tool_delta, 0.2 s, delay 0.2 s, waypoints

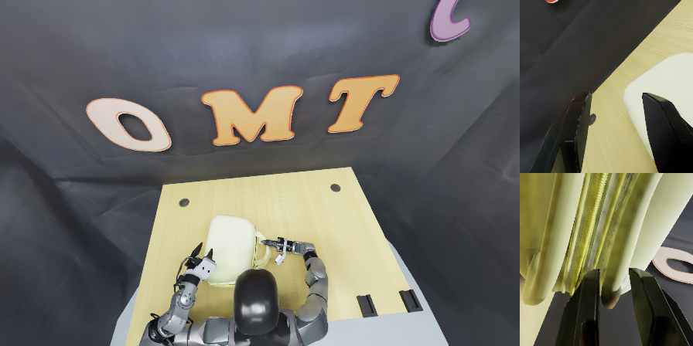R -15 987 408, -98 4 20, -10 -96 -27, 20. L -213 752 290, 19 22 96, 69 66 -29, 37. Camera 1094, -3 77 64, 100 3 0

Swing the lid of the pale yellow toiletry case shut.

R501496499501500500512 L500500500500500500501
